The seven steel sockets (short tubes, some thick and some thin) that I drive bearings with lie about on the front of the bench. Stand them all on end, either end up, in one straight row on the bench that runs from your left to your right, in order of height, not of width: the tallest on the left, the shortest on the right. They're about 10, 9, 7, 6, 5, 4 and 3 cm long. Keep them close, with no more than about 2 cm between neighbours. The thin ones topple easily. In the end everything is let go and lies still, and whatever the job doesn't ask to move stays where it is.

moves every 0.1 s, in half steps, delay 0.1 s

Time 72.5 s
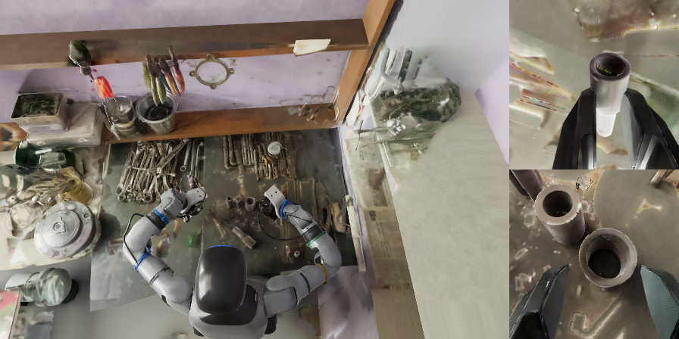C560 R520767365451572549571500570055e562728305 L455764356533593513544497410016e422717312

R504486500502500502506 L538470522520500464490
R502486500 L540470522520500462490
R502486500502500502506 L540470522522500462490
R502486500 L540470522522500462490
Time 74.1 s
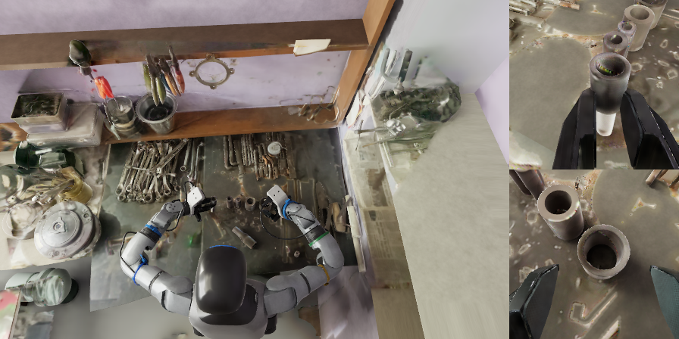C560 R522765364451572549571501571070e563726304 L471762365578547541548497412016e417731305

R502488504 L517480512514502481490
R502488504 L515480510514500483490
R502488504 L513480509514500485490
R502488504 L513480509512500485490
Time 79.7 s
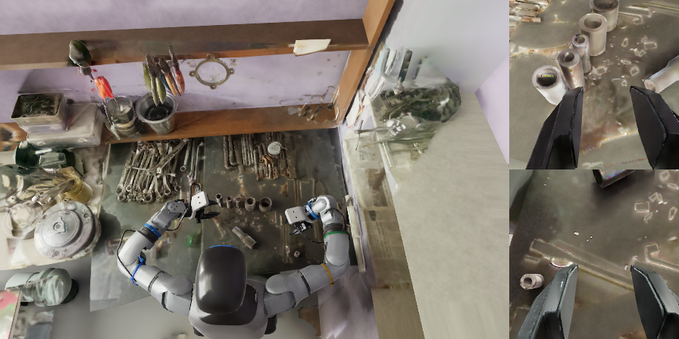C560 R537759338441578479467500594040e564717302 L476757356581553524527501404036e417728305

R517514472496494504500 L513522469489528531508e521498528
R517512474496494504500 L513522471491528529506e523500529
R519514474496496504500 L515518477493528527508
R519514474 L516510484497530526506
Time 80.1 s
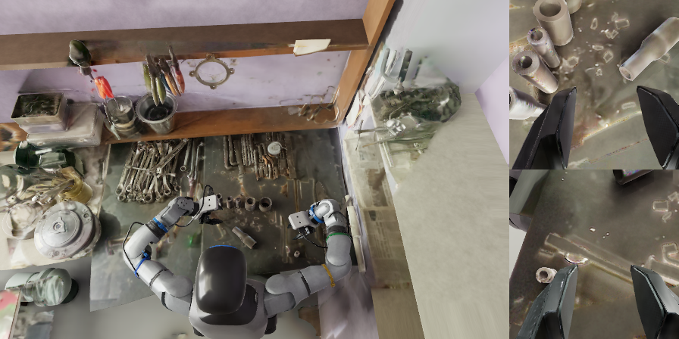C560 R540761334441577476462500593040e565715301 L480759350574567506508499400047e421726311

R519516474 L514520481497532524506
R519516474496502504500 L512524483498532522500
R519516474495502506500 L516522486500534520500
R519514476495504506500 L517520488500534518500
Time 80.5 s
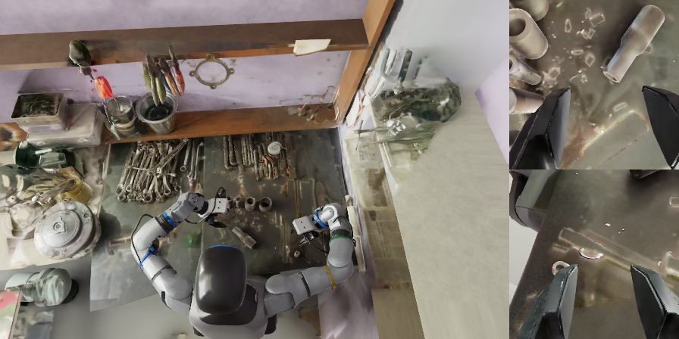C560 R543762330440576475461500592040e566715299 L484760347565575491486499401054e426725316

R516510484496504504500 L507516493501522512500
R514512483496506504500 L505516494501520510500
R514512481496508504500 L509514493501522508500
R514512481496508504500 L511514493501524508500
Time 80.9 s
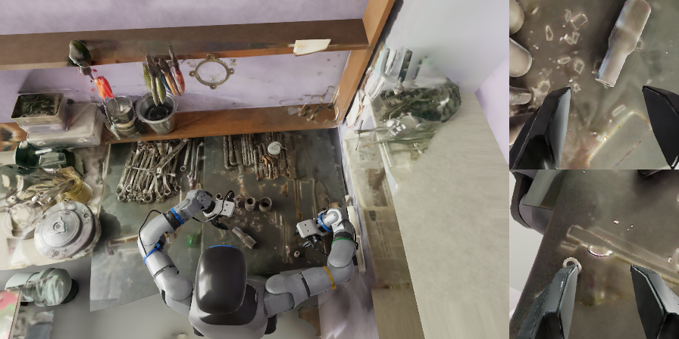C560 R545763328438575475463500593040e566715298 L487762345558579481470499405054e430725319

R514512483496508502500 L509514493501522508500
R514512485496508504500 L507514495501522506500
R514512485496508504500 L507512495501520506500
R512512485496508504500 L507512495502518504500
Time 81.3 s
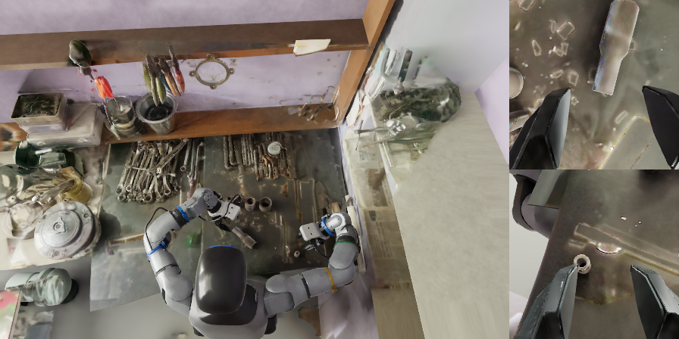C560 R547764326436573476465500594040e567715297 L489763343553581474458499409054e434725321

R512512485496506502500 L505510494500518504500
R511512487496508502500 L504510496500516504500
R511510487496508502500 L502510496500514504500
R511510487496508502500 L502510496500514504500
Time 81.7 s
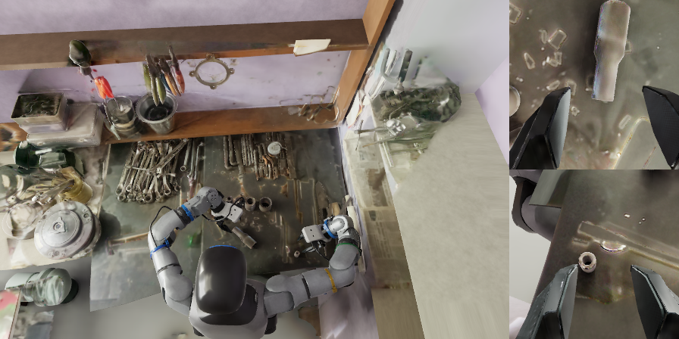C560 R548765325434572478468500595040e567716296 L491765342548582468446499416054e437726323

R511510487496508502500 L502510496500514502500e513488505
R511510487496508502500 L502510496502514502500e513486507
R511512489496506502500e498496504 L503510494498510502500
R511512489496506500500e497496506 L502514496496506502500
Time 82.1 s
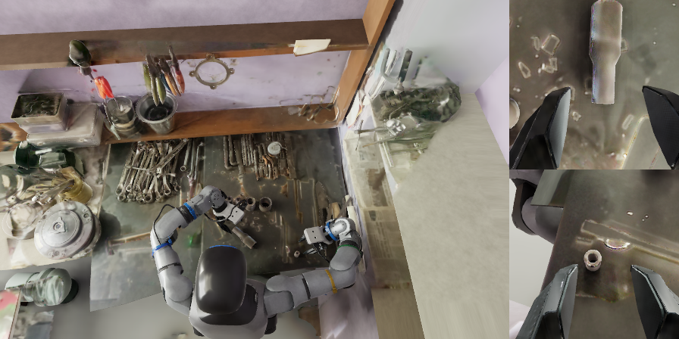C560 R549766324433571480471500596040e568716295 L491766341544583465438499421054e439724324

R511514487494506499500 L504512496498506502500
R512516483492506499500 L502512496
R509514487496506500500 L500514496498504502500
R509516487496504500500 L500514496498506502500
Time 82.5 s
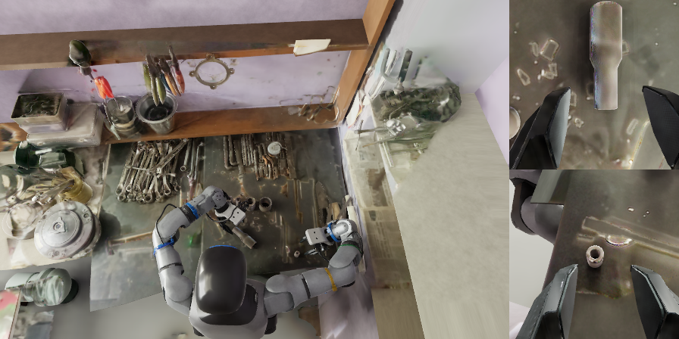C560 R550766323432571481472500596040e567716296 L492767341543582463436500423054e441725324

R507514487496504500500 L500514496e510490503
R507510489496504500500 L498510498e506488503
R505508490494504499500 L498506498
R505508490494504499500 L496506500
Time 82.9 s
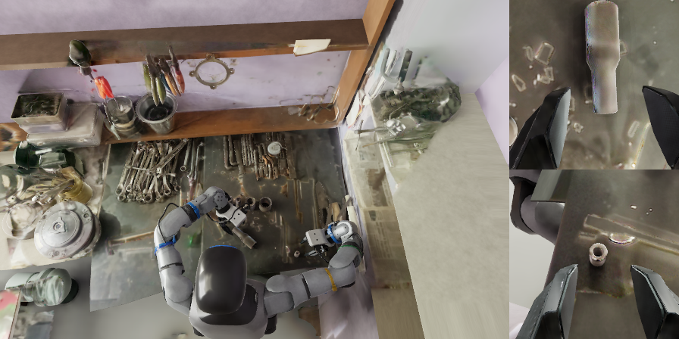C560 R551767323432571481473499596040e567716295 L493768340541583462433499426054e442724325

R507508491494504499500 L498504502
R505508490494502499500 L498504502
R505506494
R503504494
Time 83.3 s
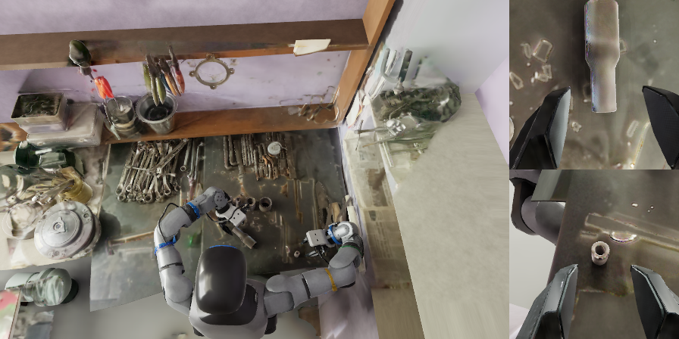C560 R551768322432571481474501597040e567716295 L492769340541582461433498425054e442724325

R502502496
hold
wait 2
R492508499 L502510498
R484516496 L504520496
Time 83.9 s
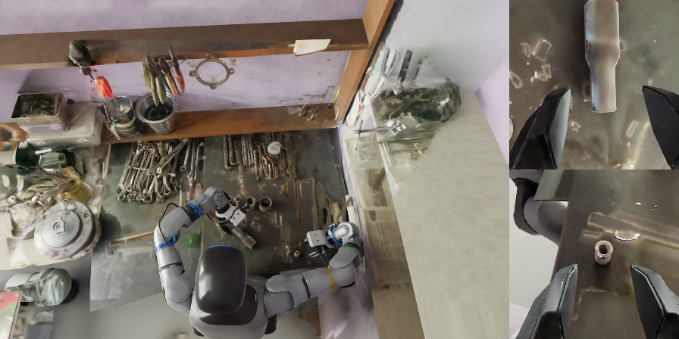C560 R551768322432570481474501597040e567717295 L492769340541582461434498425054e442724325

R479522494 L507528495
R479524492 L505532494
R483524492 L505534494
R483526492 L505534494
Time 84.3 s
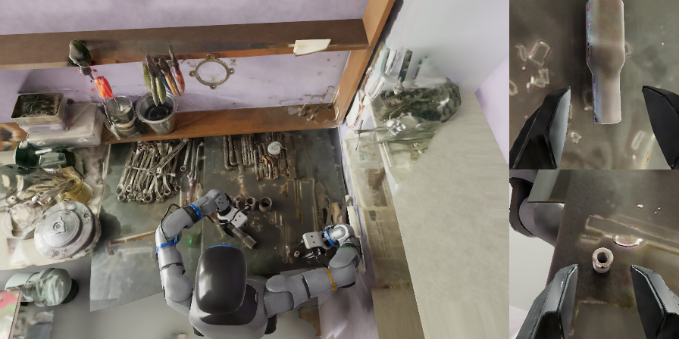C560 R548771321432571481474501597040e568717295 L494773339542582461434498425054e443726325

R485524494500500500489 L503530494502500502491
R487520495500500500489 L502526496502500502491
R489516495498500500495 L500520496500500502495
R490514495 L500518496
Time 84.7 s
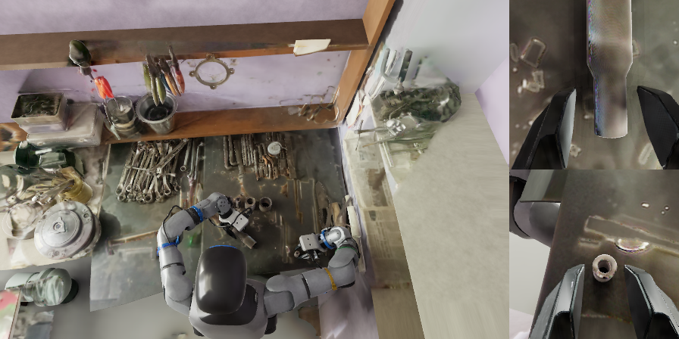C560 R546775320432571482475501597030e567718296 L495777339542582462434499425046e443728325

R492510495498498500477 L498512498500500502472
R496504496500498500477 L498508498500502502472
R496502498500498500489 L498506498500502500485
R496502498500498500491 L498506498500502500486
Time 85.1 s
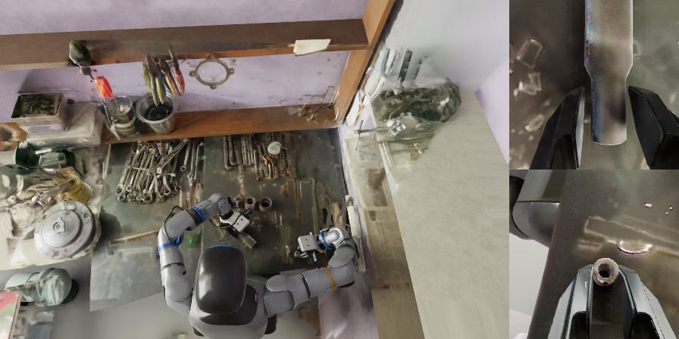C560 R546776320432571481475501597016e567718296 L495778338542582461434498425033e444729325

R498502498498498500491 L498506498500500502486
R498502498500500500491 L496506498
L496506498
L496506498
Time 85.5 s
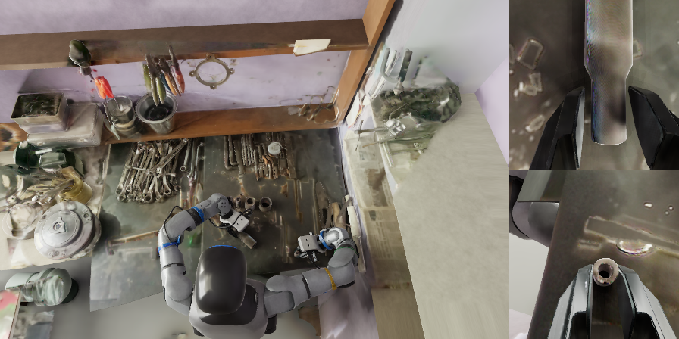C560 R545776320432571482475501597016e567718296 L495778338542582461434498425033e444729325

L498506498
L498504498
R498490500 L496494498500502502490
R498478502 L496482500502504502490
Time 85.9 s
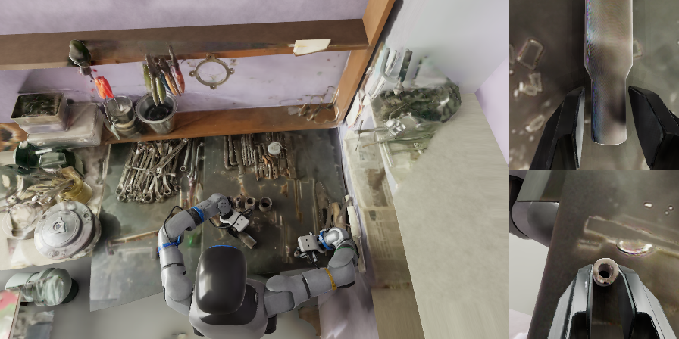C560 R545776320432571482475501597016e567718296 L495778338542582461434498425033e444729325

R495472510 L494472501509514511490
R496472522 L493464505518524518490
R493476531 L493462507524532521490
R492480535 L491466507526534521490
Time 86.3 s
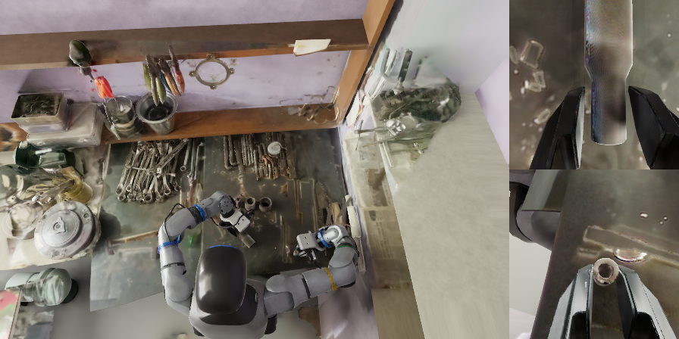C560 R544773321432570480474503597016e567716296 L494774339532588464428498431033e445725325

R490484537 L487468509526534519490e516450504
R492484539 L487470511526534517490e514450502
R491486541504510500490 L483472512526534517490
R491486541504520500490 L483474510525534515490
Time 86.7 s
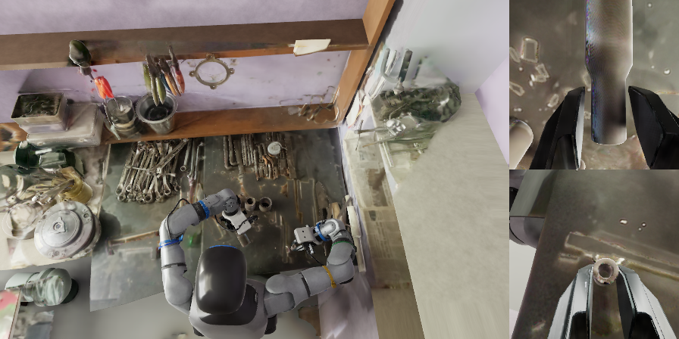C560 R542772325432570479474503596016e566716298 L492770341516595473417498445033e448718326

R491488543504528500490 L480474516529536515490
R489488543504532500490 L480474518531536513490
R489490543504532500490 L478474522533534512490
R489490541504532500490 L478474522533534510490
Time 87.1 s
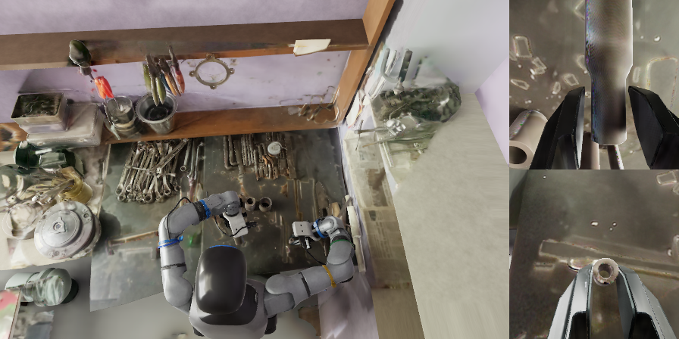C560 R540771331430571490489503599016e566715298 L488766343502599489406498466033e448712325

R490490539504532500490 L478476522531534507490e485460486
R490490539504532500490 L477476524532536505490e483462486
R490490539504530500490 L474480521532536505490
R489490541504528500490 L474482521530536503490
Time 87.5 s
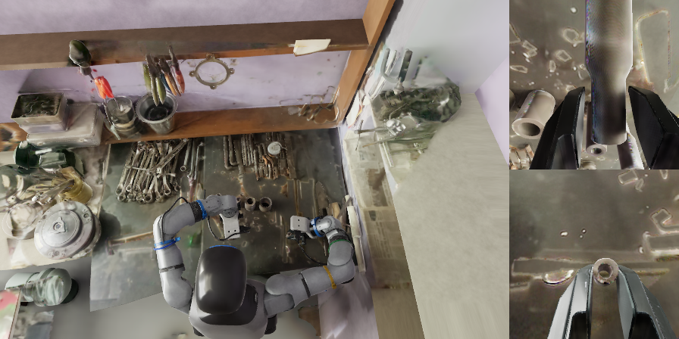C560 R538771337430571503507503600016e566714298 L484762347497600508401498486033e445706323

R491490541504528500490 L476480521532536501490
R491490541504526500490 L477480524532536499490
R491488541504526500490 L477480524532536499490
R491488541504524500490 L479480526532536498490
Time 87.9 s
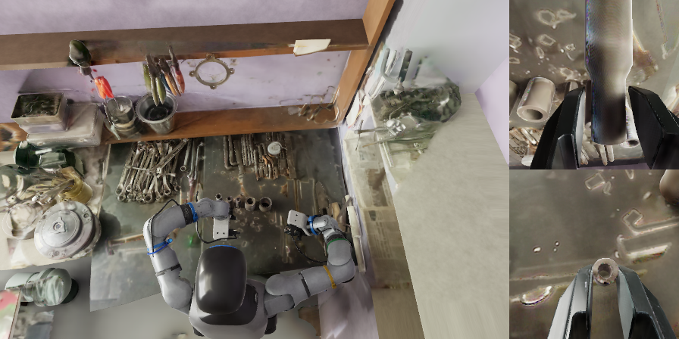C560 R537772342432572514523503597016e566713298 L479760350501597525400499507033e439704321

R487486541504524502490 L479480526533536496490
R487484543504522502490 L481480526533538494490
R489482543506522503490 L481482526531538491490
R489482545506520503490 L483482526531538491490
